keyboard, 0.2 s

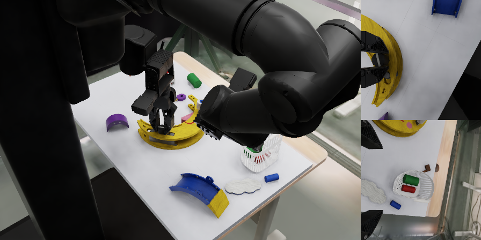R 165 722 706, 34 82 46, 80 1 -60, 108. L -56 828 855, -1 100 0, -91 -1 42, 28. Camera 898, 0 68 73, 100 0 0

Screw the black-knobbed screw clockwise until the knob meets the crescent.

L> f1 w1 e15 x28
